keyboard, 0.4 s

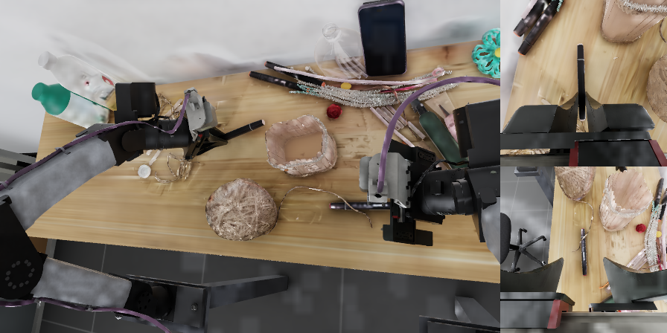R -53 621 86, -86 51 7, 9 2 100, 86. L -381 671 249, 67 72 18, 23 3 -97, 13. Camera 703, -41 88 24, 91 42 0

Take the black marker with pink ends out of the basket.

L> f1 x13
